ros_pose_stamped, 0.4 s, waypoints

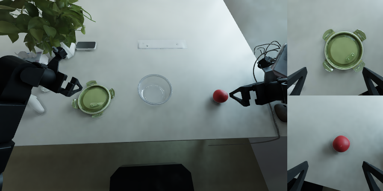R 585 -332 172, 45 11 -89, 25 -97 0, 99. L 652 340 163, 33 -18 -93, -47 -88 0, 100. Base. Camera 390 66 576, 43 -3 -90, -5 -100 2
right_pose: {position: {x: 0.5846, y: -0.3321, z: 0.1722}, orientation: {x: -0.964, y: -0.121, z: -0.236, w: 0.029}}
right_gripper: {position: 0.0994}
left_pose: {position: {x: 0.6520, y: 0.3398, z: 0.1626}, orientation: {x: 0.952, y: -0.238, z: 0.184, w: 0.048}}
left_gripper: {position: 0.0996}
base: {forward: 0.0000, left: 0.0000, turn_left: 0.000}

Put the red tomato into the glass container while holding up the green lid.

right_pose: {position: {x: 0.5857, y: -0.3318, z: 0.1673}, orientation: {x: -0.964, y: -0.131, z: -0.229, w: 0.027}}
left_pose: {position: {x: 0.6550, y: 0.3462, z: 0.1552}, orientation: {x: 0.951, y: -0.243, z: 0.185, w: 0.049}}
left_gripper: {position: 0.0859}
